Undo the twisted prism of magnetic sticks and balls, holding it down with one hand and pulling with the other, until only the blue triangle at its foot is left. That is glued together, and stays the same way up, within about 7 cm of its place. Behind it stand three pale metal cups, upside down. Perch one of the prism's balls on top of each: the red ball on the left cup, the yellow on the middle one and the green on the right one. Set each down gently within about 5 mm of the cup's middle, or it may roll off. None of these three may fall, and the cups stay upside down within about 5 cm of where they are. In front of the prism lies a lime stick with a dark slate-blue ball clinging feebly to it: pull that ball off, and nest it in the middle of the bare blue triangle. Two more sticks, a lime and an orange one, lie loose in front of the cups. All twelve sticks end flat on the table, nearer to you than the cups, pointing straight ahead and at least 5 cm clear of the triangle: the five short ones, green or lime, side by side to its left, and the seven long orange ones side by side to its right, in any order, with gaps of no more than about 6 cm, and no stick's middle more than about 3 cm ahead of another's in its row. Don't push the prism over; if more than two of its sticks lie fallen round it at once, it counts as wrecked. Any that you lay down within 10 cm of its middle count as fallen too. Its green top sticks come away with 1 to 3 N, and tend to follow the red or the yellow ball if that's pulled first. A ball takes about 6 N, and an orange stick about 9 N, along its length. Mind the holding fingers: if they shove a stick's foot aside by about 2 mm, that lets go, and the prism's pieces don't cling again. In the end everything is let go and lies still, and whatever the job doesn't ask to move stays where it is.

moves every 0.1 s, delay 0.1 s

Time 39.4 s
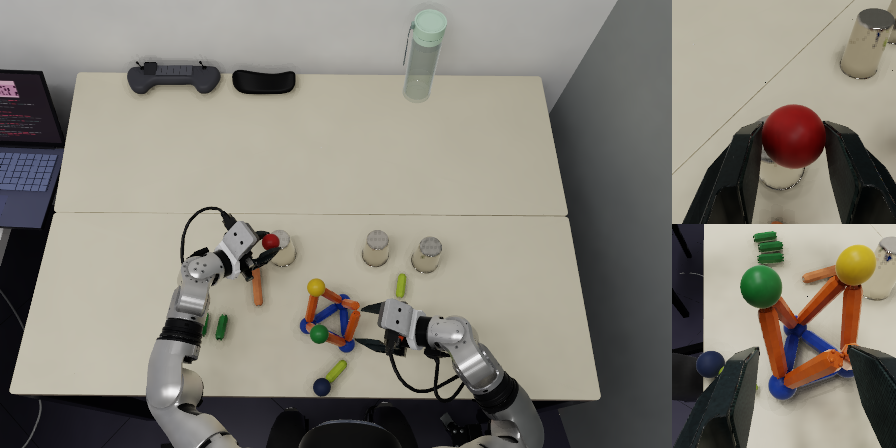C565 R504720306414546521523499597050e565712262 L465723347569546556561505421033e433699277

R477508486492507481500e472480542 L492507503499498497490
R494514489492504487500 L497503499
R496508491493500496500 L499503499
R499503496496500500500
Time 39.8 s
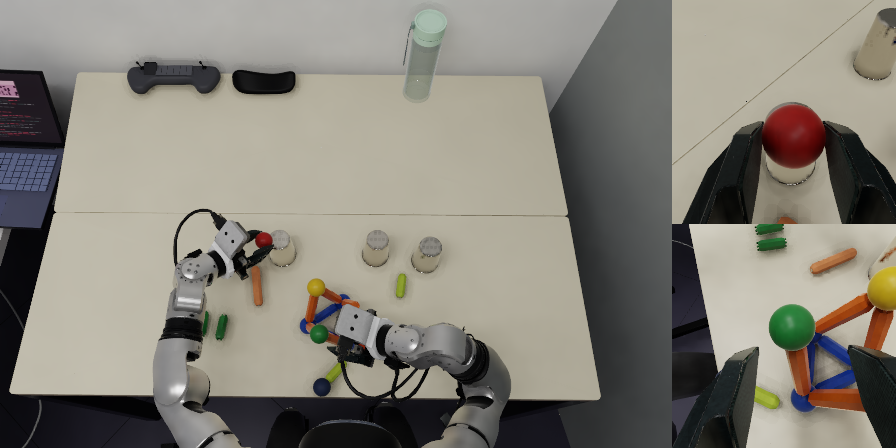C565 R493718302427564525531498595050e554708280 L461726350568543559565500424033e435701278

hold
hold
hold
hold
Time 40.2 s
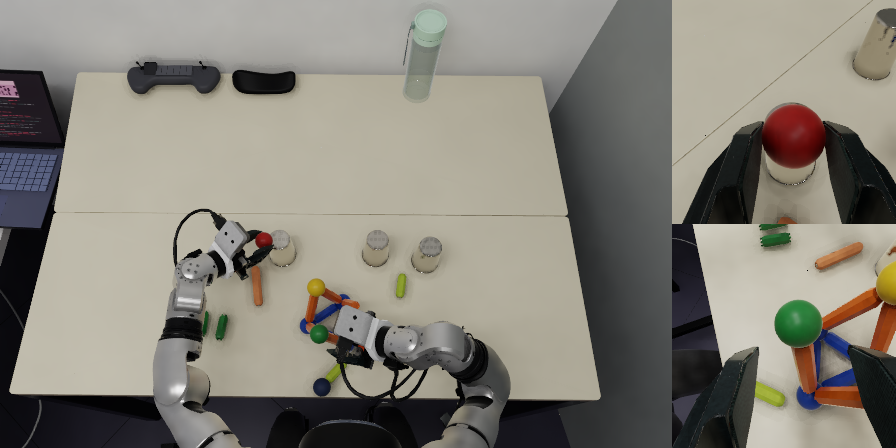C565 R493719301427564524531500595050e554708280 L461726350569543558565500424033e435701278

hold
hold
hold
hold
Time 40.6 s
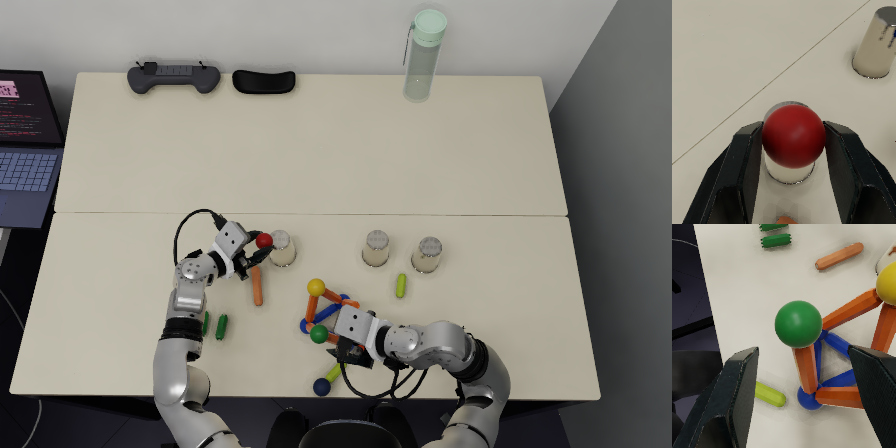C565 R493719301427564523531501595050e554708280 L461726349569544558564500424033e436701279

L509500509
L518501517
L517504516
L507508510
L500510504
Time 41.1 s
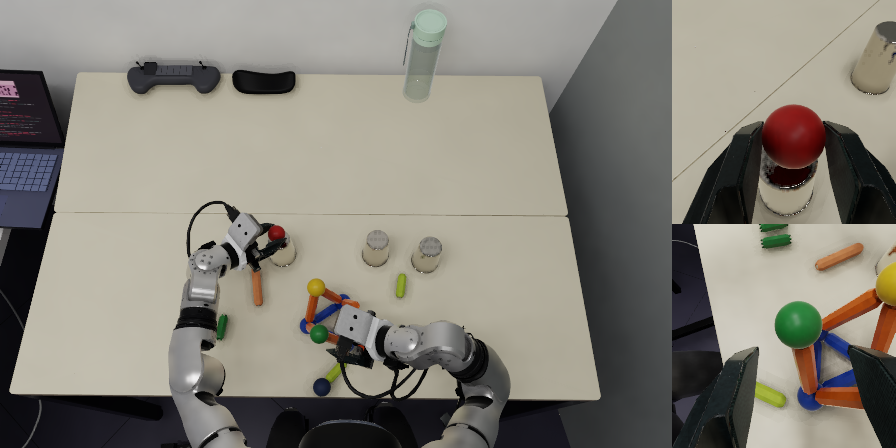C565 R493719301427564523531501595050e554708280 L467727353570543558564499423033e441701283

L500508502
L500507500
L501507500
L502508500
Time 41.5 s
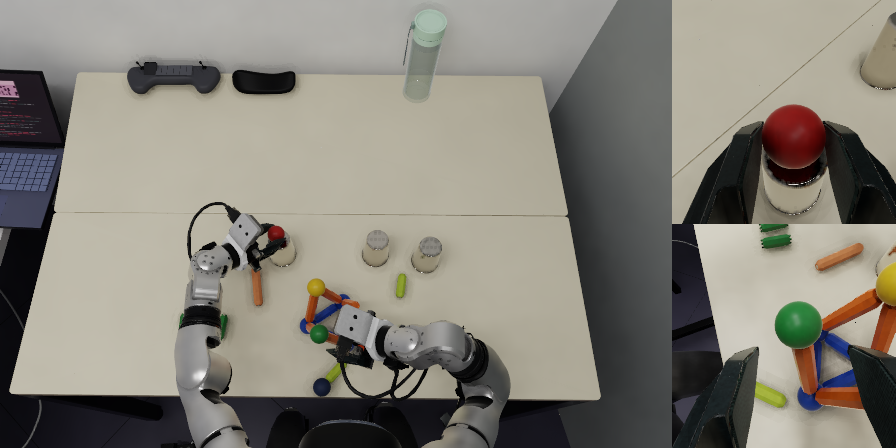C565 R493719301427564523531501595050e554708280 L466729354569543559565500424033e443701284

L501508499
L501504499
L501502499
L501502499
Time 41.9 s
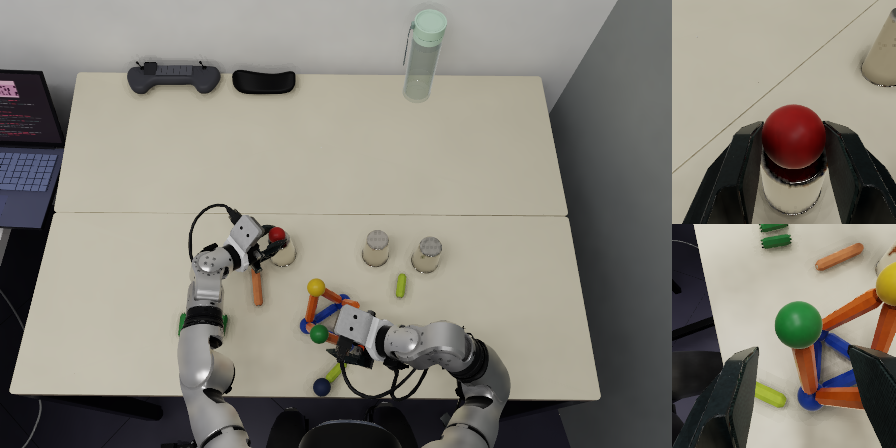C565 R493719301427564523531501595050e554708280 L466731354569543559565500424033e444702284

L501502499
L501502499
L501502500
hold
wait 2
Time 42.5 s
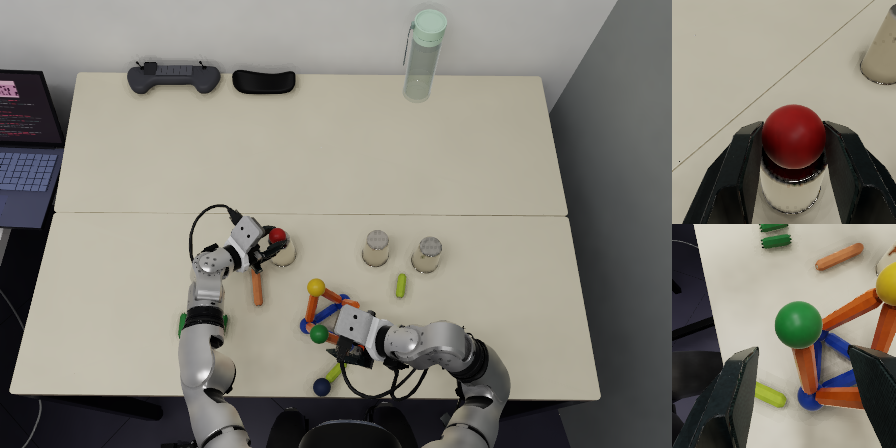C565 R493719301427564523531501595050e554708280 L467731354569543558564500423033e444702284

hold
L501500500500500501518
L500500500500500501518
L501499500500500500515
hold
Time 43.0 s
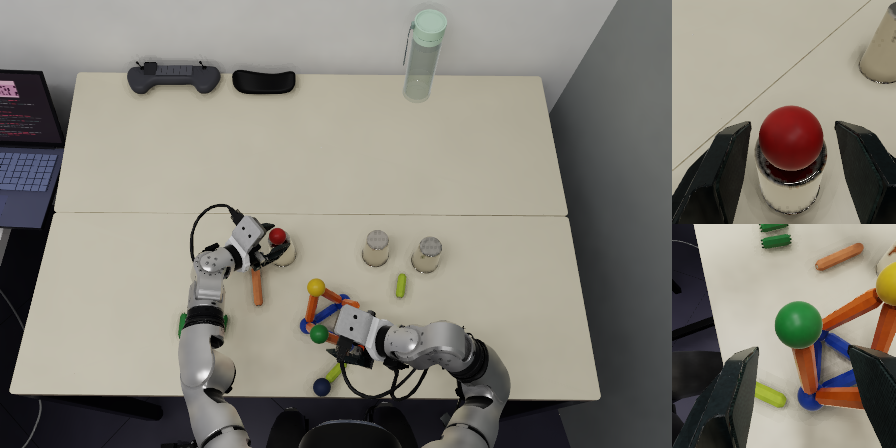C565 R493719301427564523531501595050e554708280 L467731354569544557564500423048e444702284

hold
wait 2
L498498498
L496497497
L492493493
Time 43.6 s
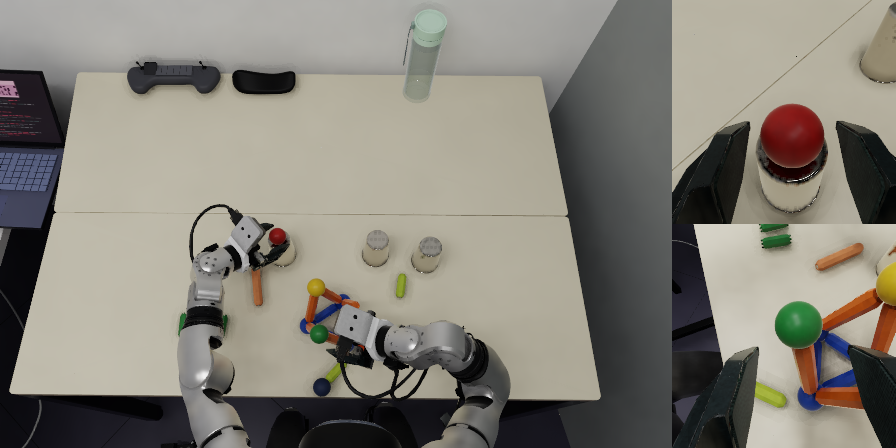C565 R493719301427564523531501595050e554708280 L466731354569544558564500423049e443702283

L490490490
L487486479500506500500
L488483470499512500500
L497496455499521501500
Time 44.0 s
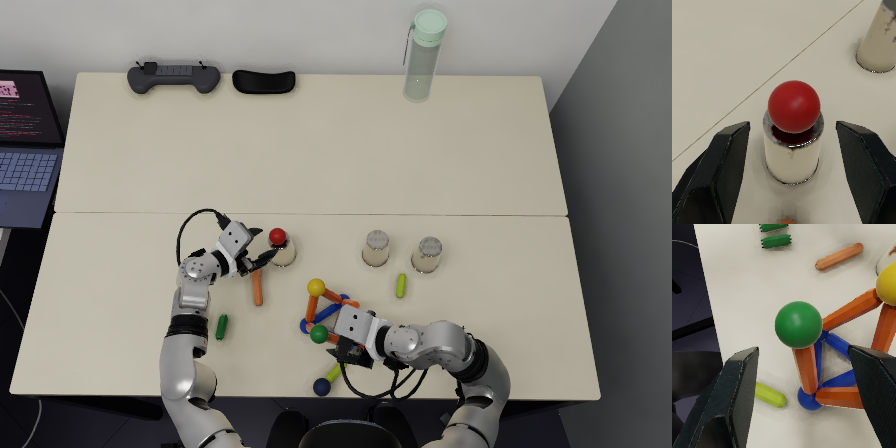C565 R493719301427564523531501595050e554708280 L461728349569545556562501422049e436702279

L509511445499527501500
L521523442500529501500
L525524444501527501500
L528527449501525501500
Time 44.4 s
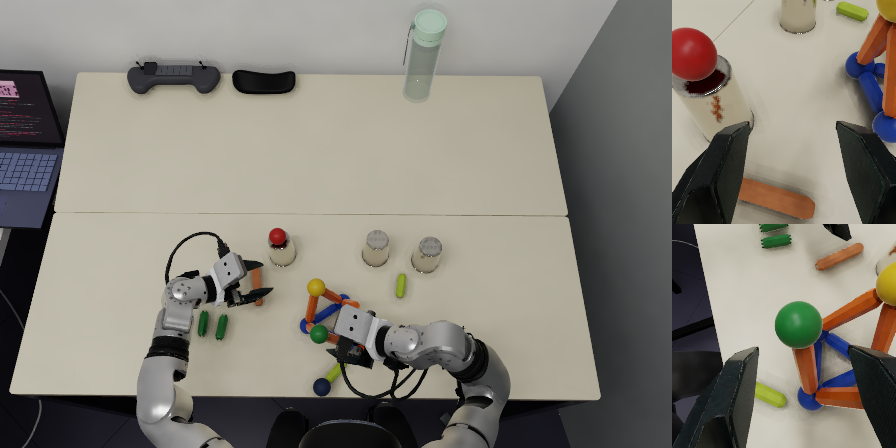C565 R493719301427564523531501595050e554708280 L462734330581548532538499407049e429703271

L528528452501523501500
L525524466501519501500
L522520477501516501500
L512512490501509501500
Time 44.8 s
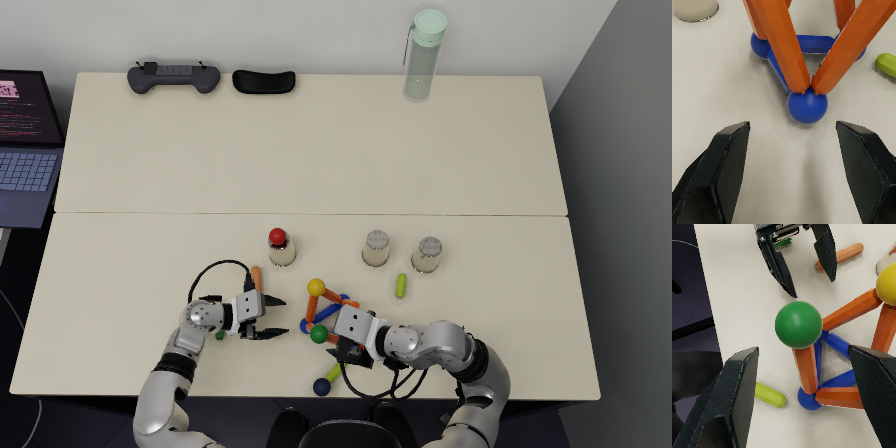C565 R493719301427564523531501595050e554708280 L471742315587548510512499401049e428707266

L503507496500503502500
L498502500
hold
hold
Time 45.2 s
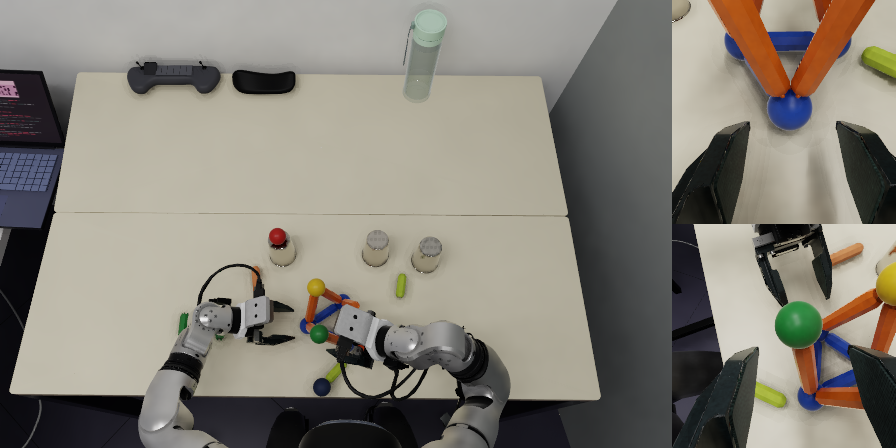C565 R493719301427564523531501595050e553708280 L473745313587549505507499400049e429708267

hold
R491508502 L509508502501500500500
R481517505 L519516503
R479520508 L522519503
R483519510502502499500e498500501 L518517503
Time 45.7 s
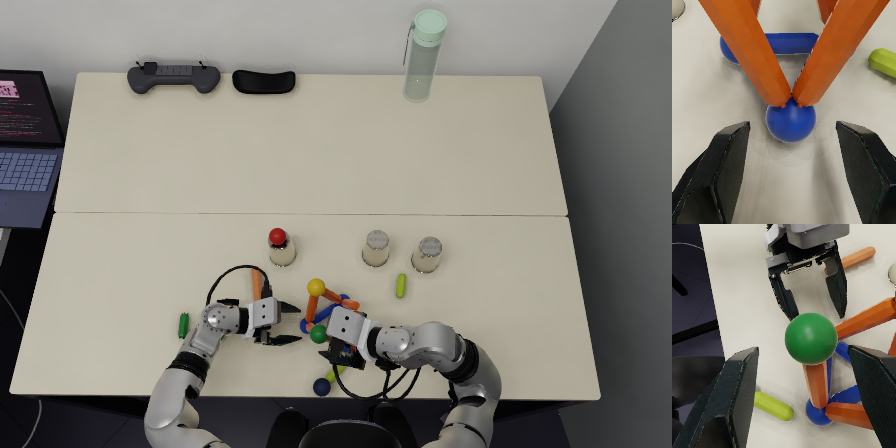C565 R489721301425563521529503596050e551710280 L476747313587549505507499400049e430710268

R490512507e505493502 L510510502
R495507504 L505506501
R496501502501500500495 L501503500500499500496
R499499503502500499495
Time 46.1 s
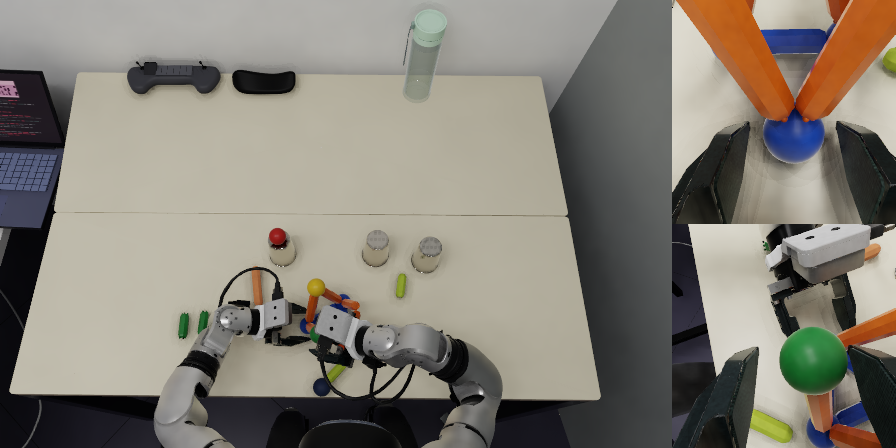C565 R485726302426564522531502595049e551710280 L481751313587549506507500400049e433712269

R500499503
L501501499
L501501499
R501499502
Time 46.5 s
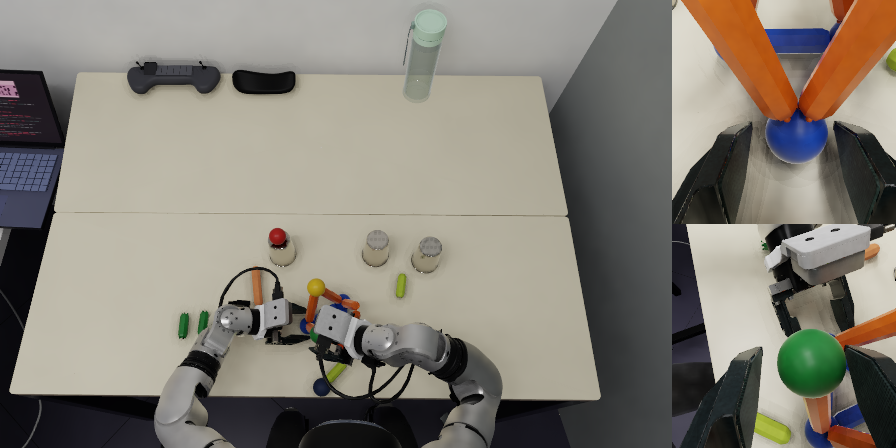C565 R485726303427564523531502595046e551710281 L481751314587549507508500400046e433712269

R501499501501500500460 L500501499500500500460
R500499500500500500460 L500501499500500500460
R500499500500500500468 L500500500500500500467
R500499500500500500468 L500500500500500500467
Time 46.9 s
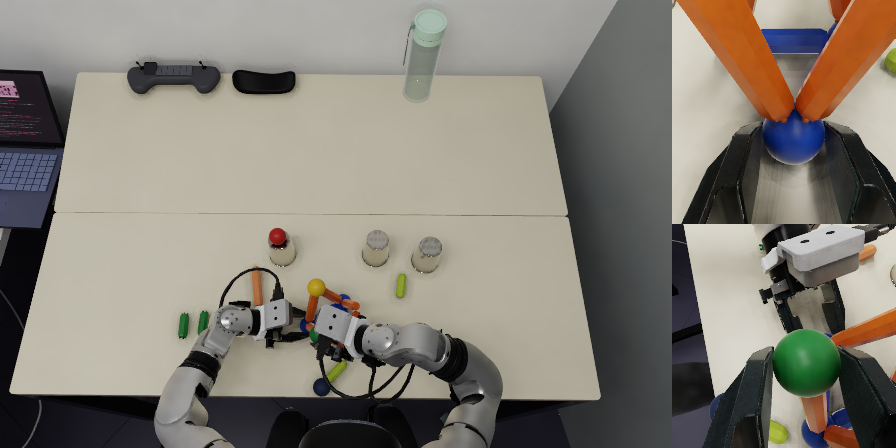C565 R485726303427564523531501595033e551709281 L481751313587549506507500400034e433713269

R500499500500500500468 L500500500500500500467
R500499500504498508490 L500501500
R499498500507496516490 L500502500
R498497501512494523490 L500502500
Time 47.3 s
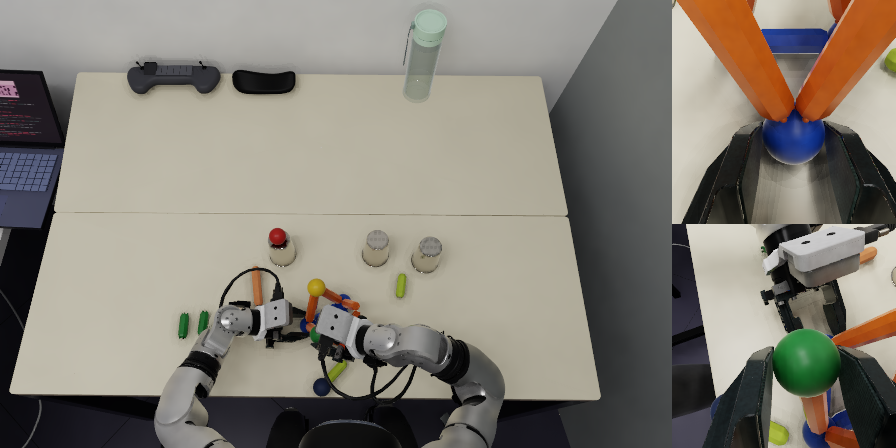C565 R485726303423560523530501595033e553710278 L481751313587549506507500400034e433713269

R498498500514493524490 L500502500
R499499500514493523490 L500502500
R499499500513493522490 L500502500
R500499501512494521490
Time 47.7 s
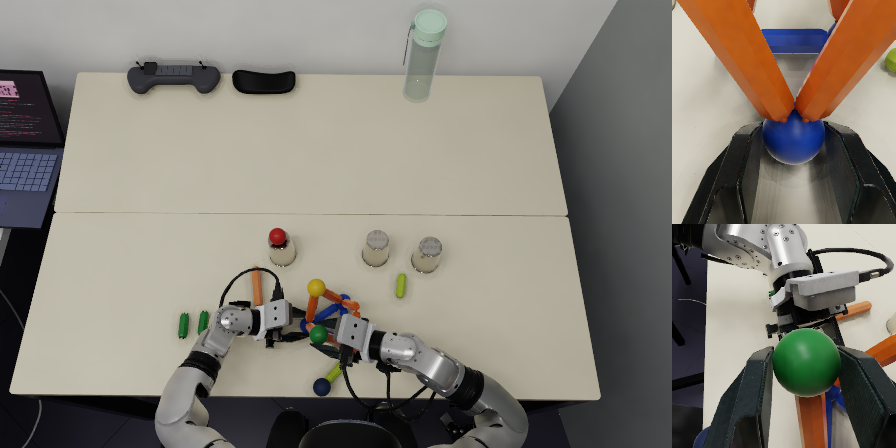C565 R484725303408531524524496597033e560716266 L481751313587549506507500400034e433713269

R500499499511494520490
R500497498508497513490
R500494497504498505490
R498485494
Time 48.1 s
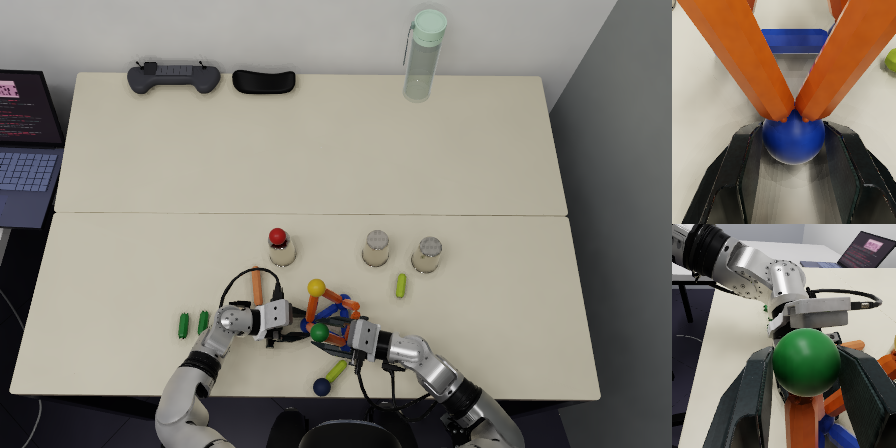C565 R484724304403510522521489597033e559720260 L481751313587548506507501400034e433713269

R497477492
R498481492
R499491494
R499498497
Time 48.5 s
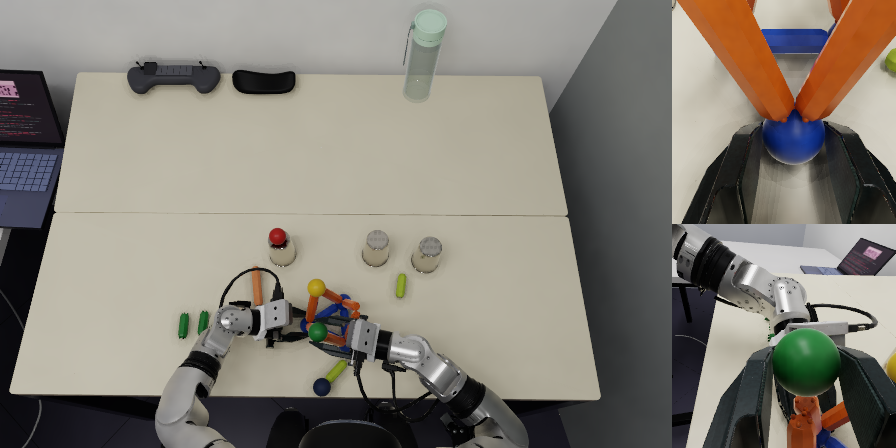C565 R484718303403510522520487597033e560718261 L481751313587548506507501400034e433713269

R499499498
R499499497
R499499497
R500499497
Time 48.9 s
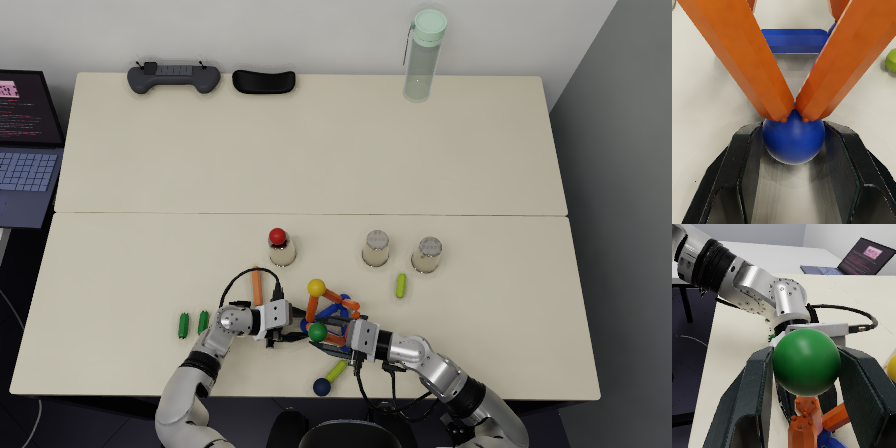C565 R484718303403510522520487597033e560718261 L481751313587548506507501400034e433713269

R500501498
hold
hold
hold
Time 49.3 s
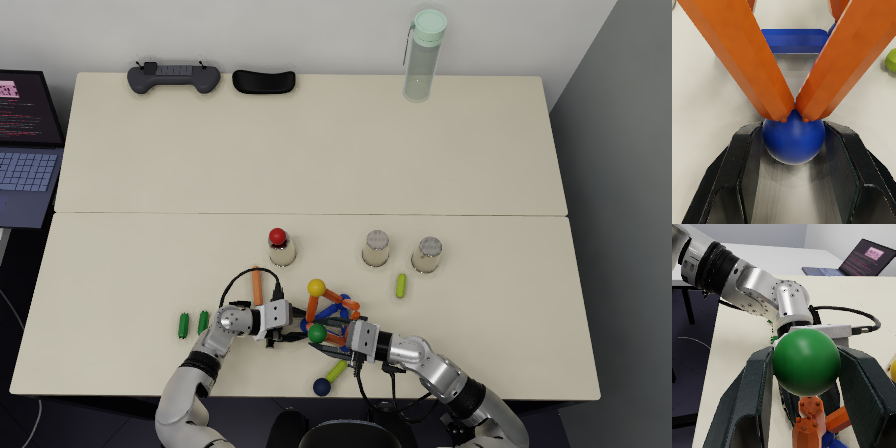C565 R484718302403510521520488597033e561718261 L481751313587548506507501400034e433713269

hold
R514501510498505498490
R528501520496509496490
R542503537494512494490
R546504548494512494490
R551505555494512494490
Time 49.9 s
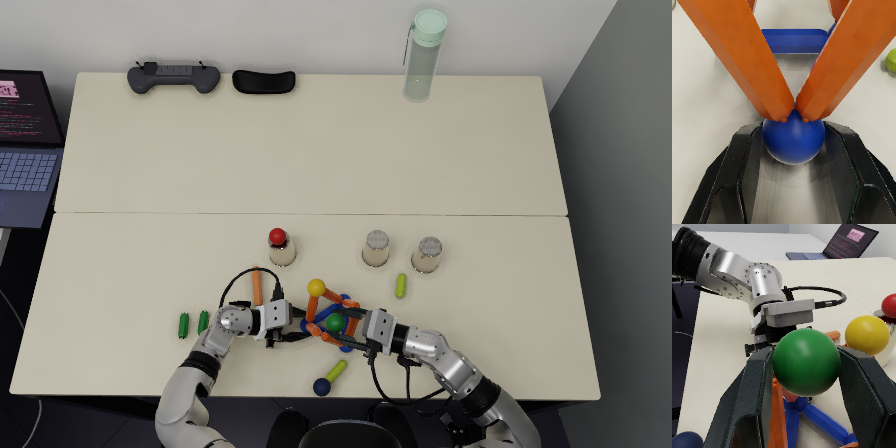C565 R494719309406516530529492595033e564715260 L481751313587548506507501400034e433713269

R553504555494512494490
R557503552494513494490
R560503549495513494490
R564503544495513494490
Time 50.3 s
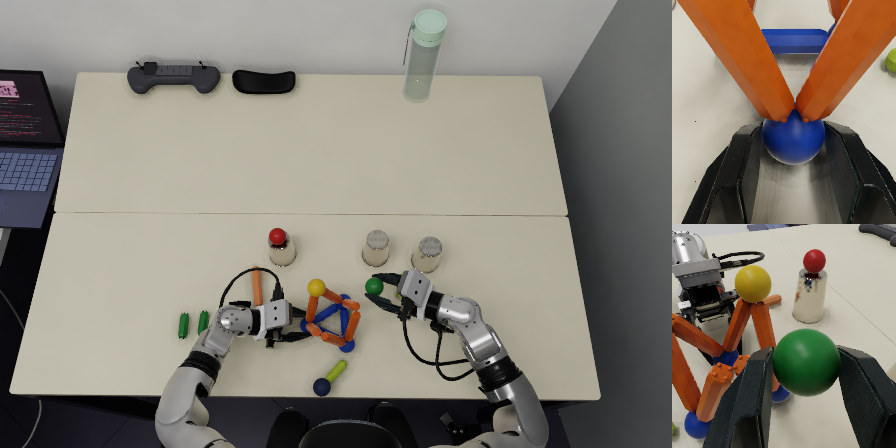C565 R512722326412526540541496591033e566709265 L481751313587548506507501400034e433713269

R567503542495513494490
R568506536494514492490
R567509532493515492490
R552514525493514492490
